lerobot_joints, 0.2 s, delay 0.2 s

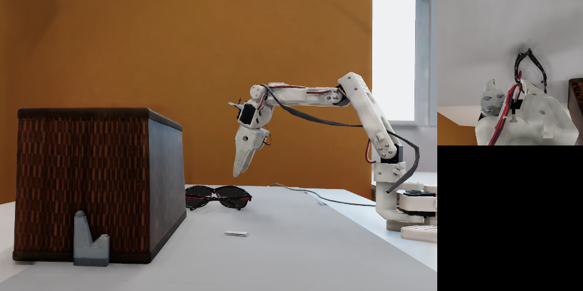R joints 33 28 -33 71 -69, 254 -171 77, 33 -23 -92, 27 95 -14, 38. Camera 233 565 112, 9 -100 1, -100 -8 2
{"j1.pos": 32.5, "j2.pos": 28.3, "j3.pos": -32.8, "j4.pos": 70.9, "j5.pos": -69.4, "grip.pos": 33}

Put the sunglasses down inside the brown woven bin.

{"j1.pos": 32.1, "j2.pos": 33.3, "j3.pos": -36.5, "j4.pos": 71.2, "j5.pos": -69.4, "grip.pos": 33}
